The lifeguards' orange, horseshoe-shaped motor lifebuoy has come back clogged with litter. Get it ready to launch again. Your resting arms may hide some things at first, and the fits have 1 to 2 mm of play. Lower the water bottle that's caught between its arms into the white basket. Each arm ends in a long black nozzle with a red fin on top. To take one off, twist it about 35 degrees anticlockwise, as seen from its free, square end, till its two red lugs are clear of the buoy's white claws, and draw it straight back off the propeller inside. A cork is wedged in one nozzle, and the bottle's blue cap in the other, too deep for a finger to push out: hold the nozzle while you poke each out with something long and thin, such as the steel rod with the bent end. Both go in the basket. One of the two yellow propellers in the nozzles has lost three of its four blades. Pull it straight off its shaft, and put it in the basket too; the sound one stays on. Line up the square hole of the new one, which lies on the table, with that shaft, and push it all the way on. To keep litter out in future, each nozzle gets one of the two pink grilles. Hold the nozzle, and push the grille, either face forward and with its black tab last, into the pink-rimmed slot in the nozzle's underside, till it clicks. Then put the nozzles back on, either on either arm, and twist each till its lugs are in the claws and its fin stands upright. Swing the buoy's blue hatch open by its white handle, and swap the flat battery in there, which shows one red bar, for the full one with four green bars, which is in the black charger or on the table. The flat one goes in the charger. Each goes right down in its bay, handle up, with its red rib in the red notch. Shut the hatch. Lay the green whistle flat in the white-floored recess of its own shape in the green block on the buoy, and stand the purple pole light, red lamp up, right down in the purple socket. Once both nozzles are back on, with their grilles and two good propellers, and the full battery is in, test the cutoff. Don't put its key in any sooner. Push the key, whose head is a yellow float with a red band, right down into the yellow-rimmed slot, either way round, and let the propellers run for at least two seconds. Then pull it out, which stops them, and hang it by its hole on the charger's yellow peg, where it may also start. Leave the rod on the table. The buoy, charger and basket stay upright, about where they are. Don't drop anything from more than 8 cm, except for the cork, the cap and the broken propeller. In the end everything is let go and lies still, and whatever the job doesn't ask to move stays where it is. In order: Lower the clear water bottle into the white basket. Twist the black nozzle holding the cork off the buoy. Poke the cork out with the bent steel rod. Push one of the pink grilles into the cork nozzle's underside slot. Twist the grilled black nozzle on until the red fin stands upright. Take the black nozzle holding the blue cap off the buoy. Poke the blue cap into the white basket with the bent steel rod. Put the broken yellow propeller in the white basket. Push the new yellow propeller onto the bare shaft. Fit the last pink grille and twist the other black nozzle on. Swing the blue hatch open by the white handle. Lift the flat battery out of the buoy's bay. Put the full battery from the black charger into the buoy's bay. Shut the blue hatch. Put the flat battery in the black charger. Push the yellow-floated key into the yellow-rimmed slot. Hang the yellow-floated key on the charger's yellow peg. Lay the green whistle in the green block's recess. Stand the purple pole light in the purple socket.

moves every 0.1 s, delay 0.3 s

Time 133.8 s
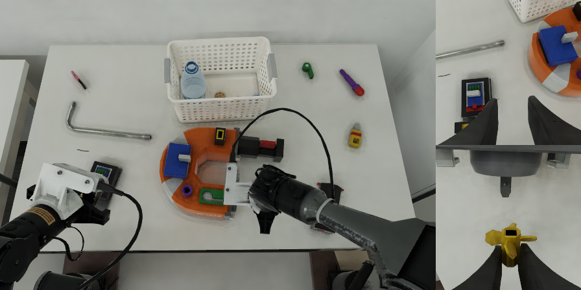C568 R530702297511599510509489599013 L443660294522574564595499468025

R498507495496501499490
R498506496497501499490
R499503497
R500501498
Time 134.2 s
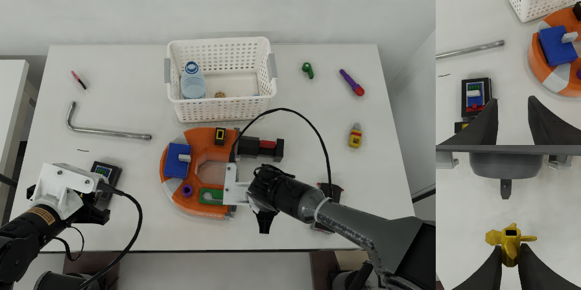C568 R530703296512599509509490599013 L443660294522574564595499468025

R500500499
hold
hold
hold
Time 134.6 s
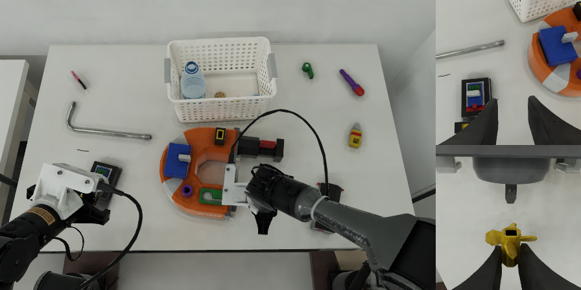C568 R530704296513599507510492599013 L443660294522574564595499468025

R495500500
R490499500499501500490
R487499500
R486499500
R491500500
R496500500
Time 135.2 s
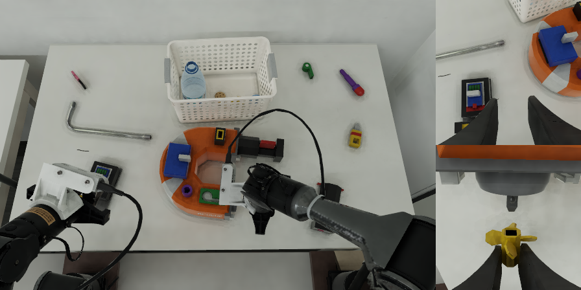C568 R527703296513599506510492599013 L443660294522574564595499468025

hold
hold
hold
hold
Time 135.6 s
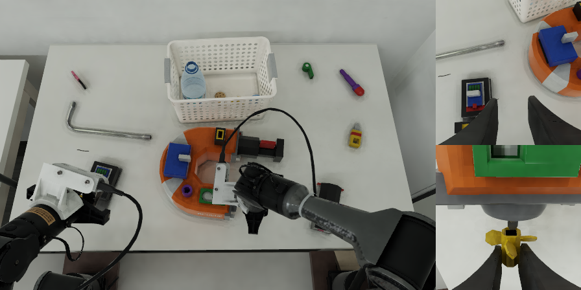C568 R525704296513599506511493599013 L443660294522574564595499468025

R504499500
R509499500
R504499500
R498499500
R498499501
R498499501
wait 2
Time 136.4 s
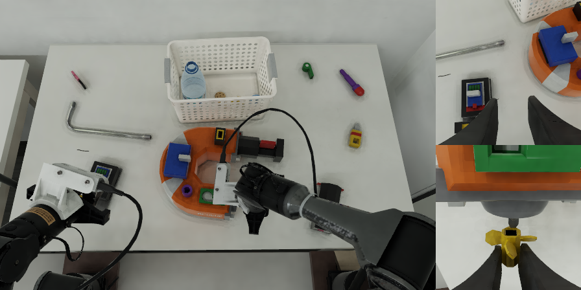C568 R525703296513599506511493599013 L443660294522574564595499468025

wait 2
R497500500
R495500500
R492500501
R492500501
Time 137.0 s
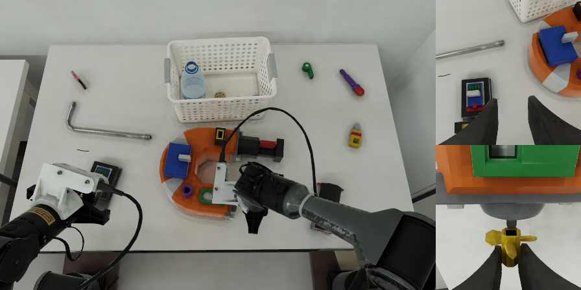C568 R525703296513599506511493599013 L443660294522574564595499468025

R494500500
R493500500
R493500500
R493500501
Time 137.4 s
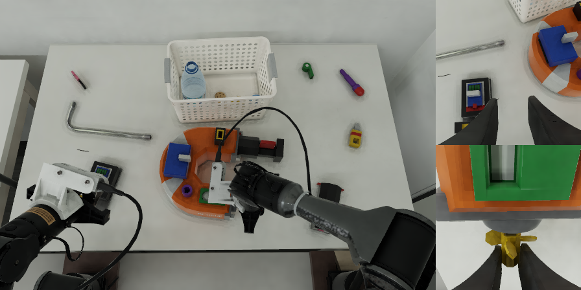C568 R522704296513599506511493599013 L443660294522574564595499468025

R491499501
R488499502
R488500502501498502490
R493500501
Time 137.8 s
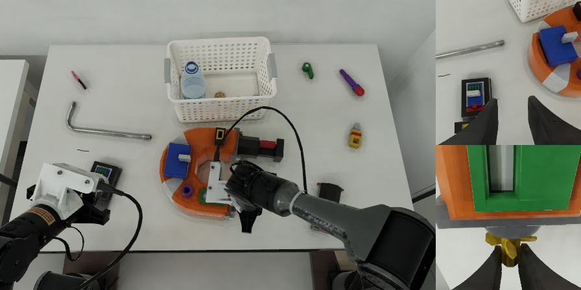C568 R521703296515599505512493599013 L443660294522574564595499468025

R496500501
R496500501
R496500501
R496500501
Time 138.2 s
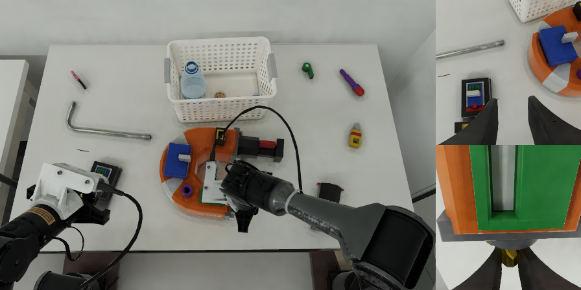C568 R520703296515599505511493599013 L443660294522574564595499468025

R496500501
R496500500
R497500500
R499500500500500500514 L498503506499498500500
R501500500500500500514 L496506512498496500500
R501500500500500500510 L489513528497491500500
R503499501 L483519542496486499500
R506492500 L477525557495481498500
R506486499 L474530564494478498500
R511472498501504500538 L472531568494476498500
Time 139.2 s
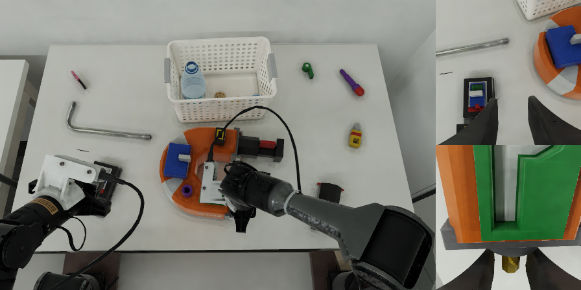C568 R518704297513599506510493599026 L440664301517577561597498475025

R515460497502508503538 L470528569495475499500
R527458498504520508523 L469527569496475499500
R537462500506530513505 L470524568496476499500
R549473501506538514500 L470522567496476499500
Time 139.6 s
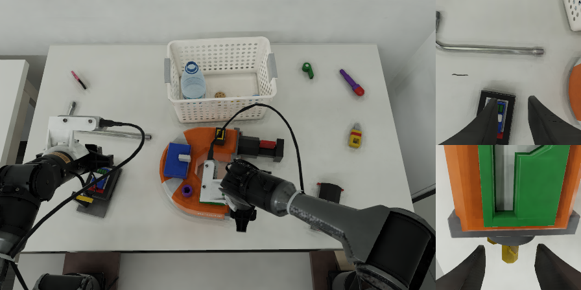C568 R519698296511599507512492599059 L432677322504585553600494502025

R553483501505541513500 L469520566496476500500
R553492502504542511500 L469518565496476500500
R550497504504542511500 L469516563495476500500
R547502504503541510500 L469512557495477500500
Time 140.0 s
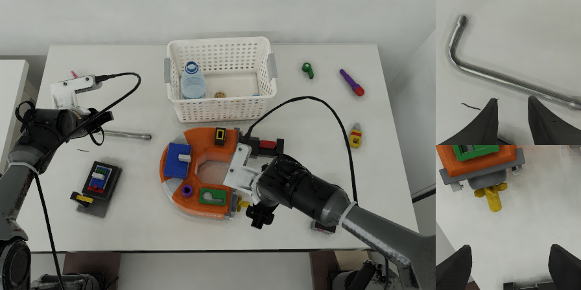C568 R532686296500599512547490588064 L423690346492590544595493530025

R544506504502539508500 L470508552495478501500
R539509504501536507500 L474499540496482502500
R535511504500534505500 L478490529497485502500
R530512504499531504500 L484480516499490503500
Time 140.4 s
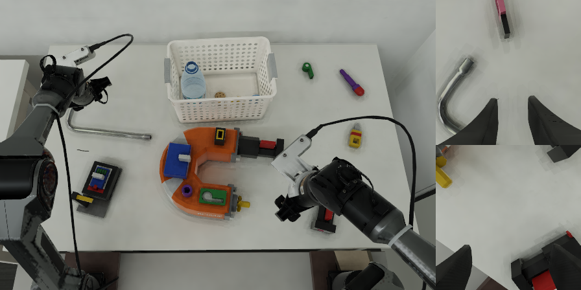C568 R549685297495598517585495553064 L414706371484594531582496557025

R527513504499529504500 L487473509501493503500
R526515504498528503500 L490468501502496503500
R525517503497527503500 L491465497502498504500
R524519503495527502500 L492463495503499504500
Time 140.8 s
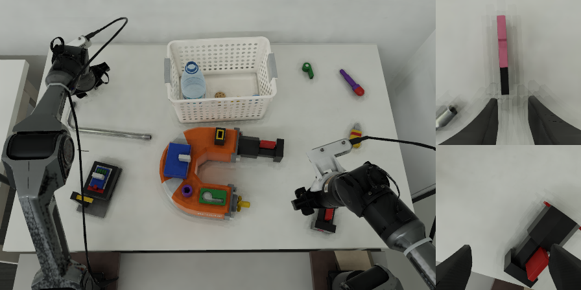C568 R557687297497598518597498526064 L411712378482595525576498565025

R522522502493526502500 L493462495503499504500
R519523501492523502500 L493462495503499504500
R516522500492521502500 L493462495503499504500
R512518500493516501500 L494464497504499503500
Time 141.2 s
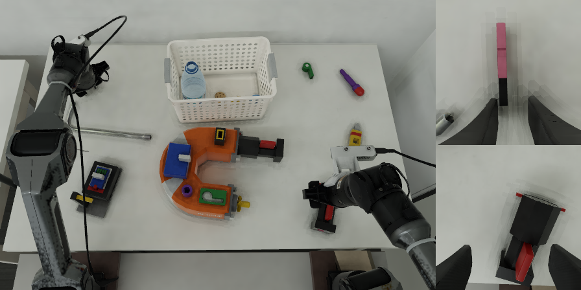C568 R565691298499599515600501498064 L410712379481595524575498566025

R510515499494512500500 L496470499504499502500
R507512498496507500500 L498480500503500501500
R505509498497504500500 L499490500
R504508498498503500500 L500497500
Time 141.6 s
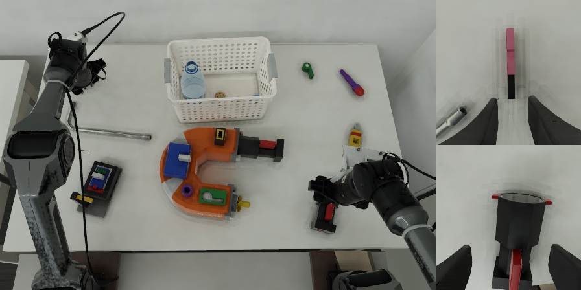C568 R568695298500600509598502480064 L409705378479594525575500566025

R504508497497503500500
R504508497497503500500
R504508497497503500500
R503506498
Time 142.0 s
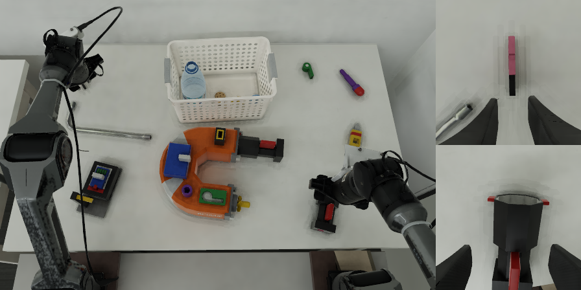C568 R568695299500600510598502478064 L409703378478594526575499566025

R502503499
R501501499
hold
hold
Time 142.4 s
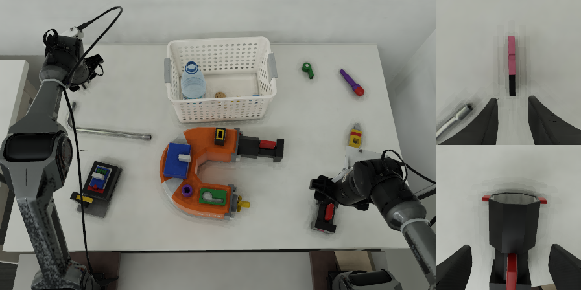C568 R569697298500600507597502476064 L409703378478594526575499566025

hold
R500507499 L499505502
R500513498500501499500 L498509503
R501520499 L497516506
R500524501 L496522508
R500523503 L496524508
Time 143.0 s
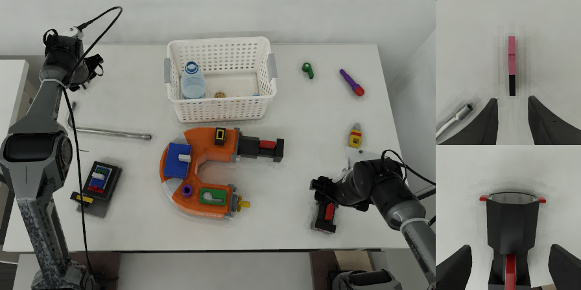C568 R569699298500600507597502475064 L408703378478594526575499567025

R500521503 L496521508
R500515503 L497514507
R500510502 L498509506
R500505502 L499506505
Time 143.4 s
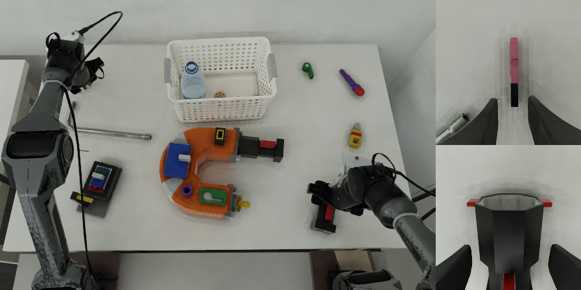C568 R569707298500600506596502472064 L407710379478594525575500567025

R500502501 L499504504
L499503504
L499503504
L500503503
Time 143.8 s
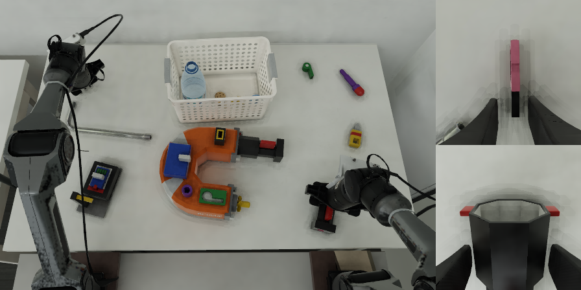C568 R569710298500600507596502472064 L407711379478594525575499567025

L500503503
L500502502
L500501502
hold
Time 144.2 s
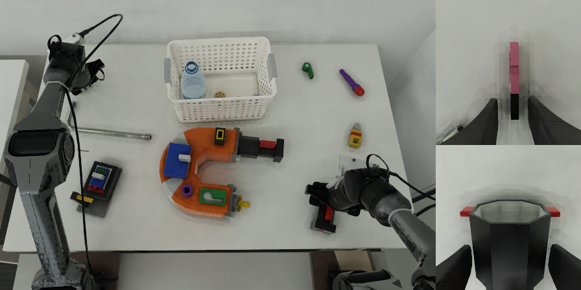C568 R569710298500600507596502473064 L407712380478594526575499567025

hold
hold
R500499500500500500472 L500500500500500500475
R500499500501500500472 L500500500500500500475
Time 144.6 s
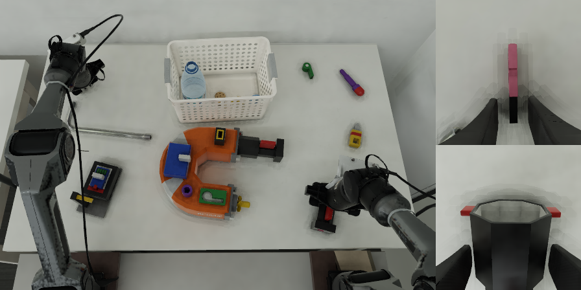C568 R569710298501600507597501474064 L407712380478594526575499566025

R500499500500500500485 L500500500500500500489
R500499500500500500487
R500499500500500500487
R500500500500500500487
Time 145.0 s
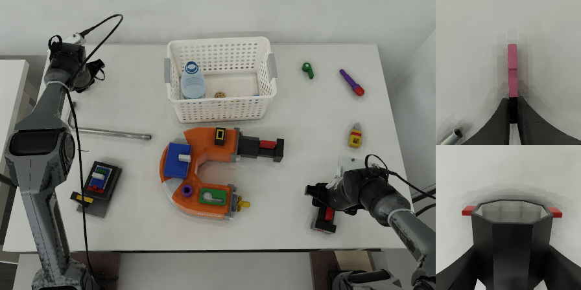C568 R569710298501600507597501474050 L407712380478594526575499566005

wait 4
R500493500 L500494500
R500487500 L500487499
R498474500501499501490 L502476496501501501496
R495463502502498502490 L504466491501503502496
R477452504507490508490 L513462481504510505496
R458446505512483514490 L522464471507516508496
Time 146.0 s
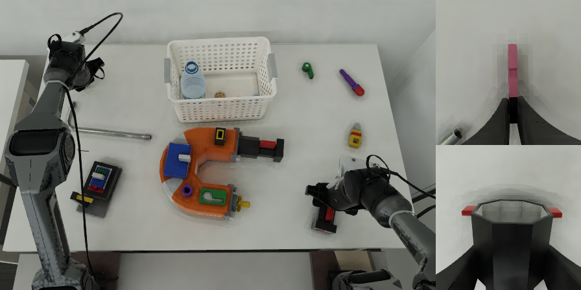C568 R569707298501600507597501474050 L406710381478594527575499566005

R444443505515477518490 L532468463511523511496
R438443505516475521490 L539470461514528513496
R437443506517475522490 L542470458516531514496
R435442506518475522490 L544470457517533515496
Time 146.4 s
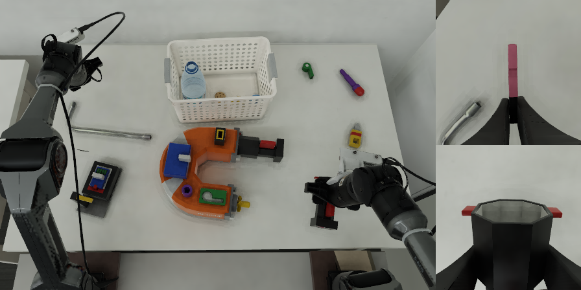C568 R558690299485597518599516494050 L413696370476589539586501552005

R434440507518474523490 L545471456517533515496
R434438507519474524490 L546473455517533515496
R433436508519475525490 L546476454517533515496
R432434508520475525490 L546479453516534515496
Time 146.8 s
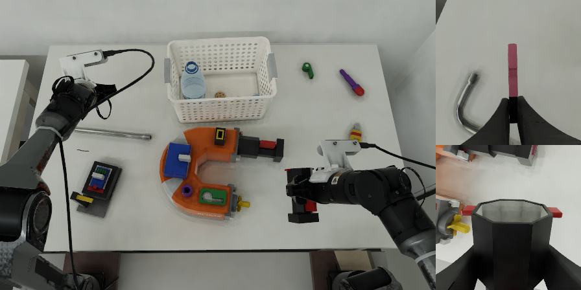C568 R541676299462589524592533523050 L424686356479577560597510522005

R432433510520476526490 L546482453515533515496
R432433511519476526490 L546484452514533516496
R436435510518479526490 L545487452513532516496
R440437509516481525490 L543489452513531517496
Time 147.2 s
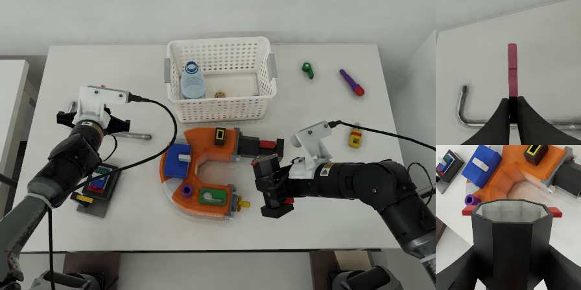C568 R519658300433571522567545559050 L440673338497556582594529483005

R450443508513485523490 L541492452513530517496
R458448507511487521490 L540493452513529517496
R469457506508492517490 L539495453513529518496
R477463503505495515490 L537496454514528520496
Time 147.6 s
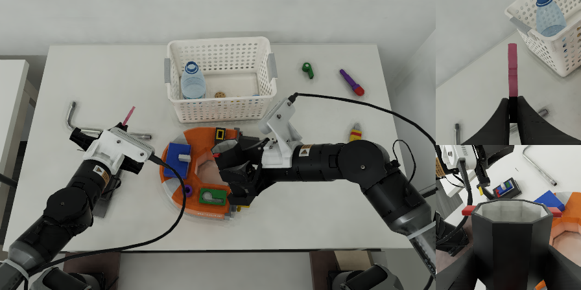C568 R503646301418556514544545578050 L454665323522542588578546458005

R484469502502497512490 L536498457514526520496
R489473501501499511490 L536499459513524520496
R491475500500500510490 L530502475508514516496
R492475499500500510490 L525503489503505512496
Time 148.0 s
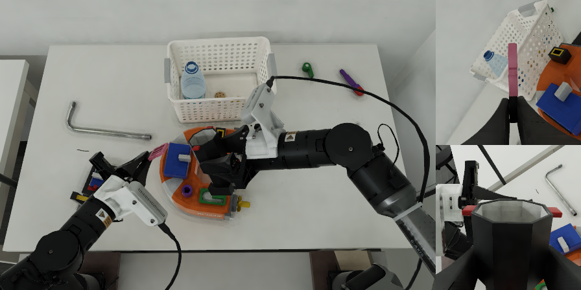C568 R497641303413549510534542584050 L470657305551529581549567445005

R492475499500500509490 L517504502500498508496
R492475499500501509490 L512506507499496507496
R493479499499501508490 L508511509498495507496
R495485499499501507490 L505513508498495507496
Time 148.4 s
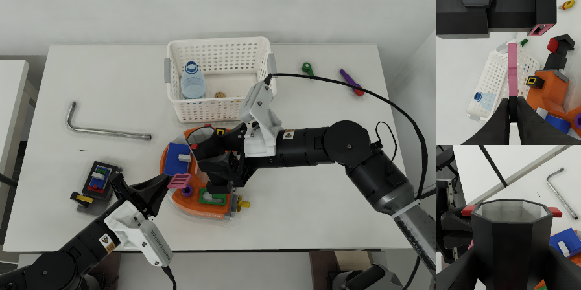C568 R496640303413548510533542585050 L479652296563525573534576445005

R498489500499501505490 L503513508498495506496
R499493501 L503514509499495506496
R500496501 L503514509499495506496
L503514509499496507496
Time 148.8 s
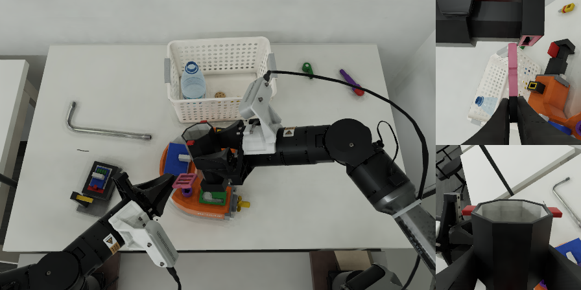C568 R494636303410542509530545584050 L480652296563526574534576445005

L502511507499497506496
L502507505500498504496
L500504503500498503496
L499502502
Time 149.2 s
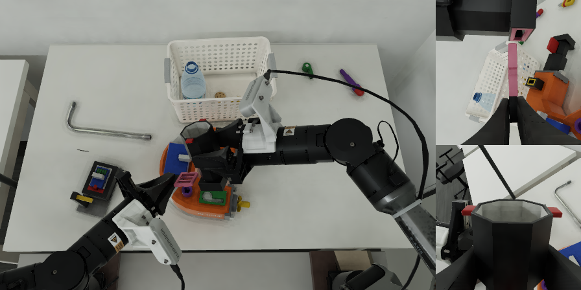C568 R494635303410542510530545584050 L481654297560529575533576444005

hold
hold
hold
hold
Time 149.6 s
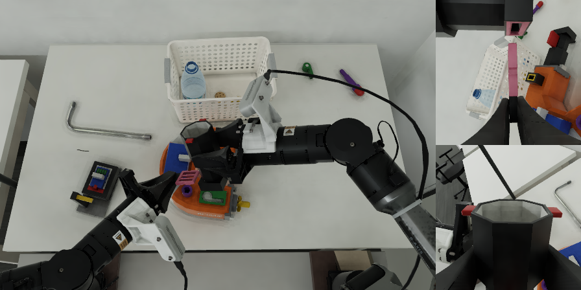C568 R494635303410542510530545584050 L480655298558530576532577445005

L501501500501501501496
L501501501502502503496
L505500501502502503496
L509497499502502502496
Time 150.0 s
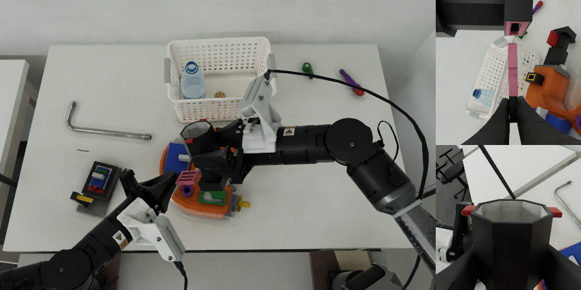C568 R494635303410541510530545584050 L480655298558530576532577445005

L508497499
L504497499
hold
hold
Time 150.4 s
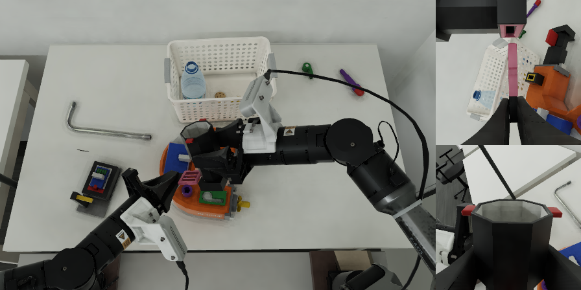C568 R494635303409541510530545584050 L482655298558531575528579445005

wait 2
L496500501
L492502501
L497501500
L504500498
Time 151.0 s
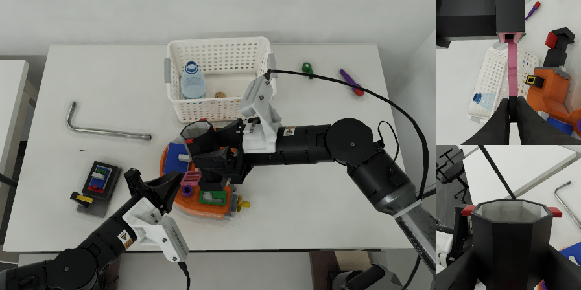C568 R494635303409541510530545584050 L482655298558531575529579446005

L505499498
L502499499
hold
hold
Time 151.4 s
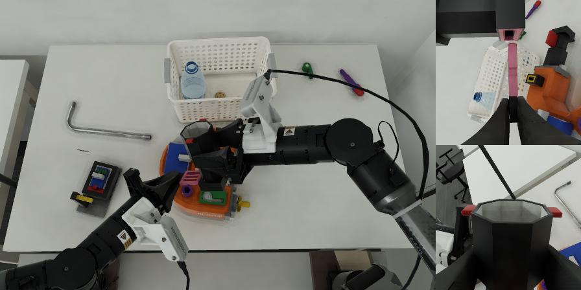C568 R494635303409541510530545584050 L482655298558530575529579446005

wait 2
L503499500
L505498499
L506497499
L506497499
L507497500
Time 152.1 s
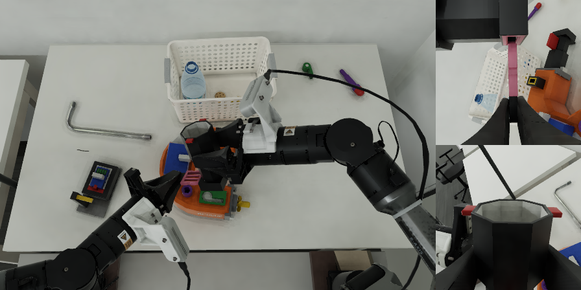C568 R494635303409541510530545584050 L483654298558530575529579446005

L506497500
L506497500
L507497499
L507498499
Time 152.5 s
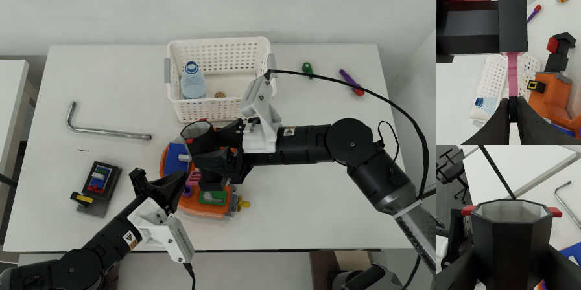C568 R494635303410541510530545584050 L486653298558531575528579446005

L507498499
L507498499
L507499499
L507498499
